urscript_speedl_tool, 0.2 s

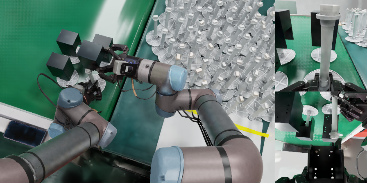R -144 833 469, -91 21 37, -36 8 -93, 63. L -188 1044 469, 26 50 83, 95 0 -30, 21. Camera 1099, 0 93 38, 100 0 0

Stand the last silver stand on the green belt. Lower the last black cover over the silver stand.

speedl(in_tool([0.002, 0.017, 0.011, -0.03, -0.02, -0.02]), a=5) # right
rq_move(186) # right
speedl(in_tool([0.000, 0.000, 0.000, 0.00, 0.00, 0.00]), a=5) # left
rq_move(255) # left
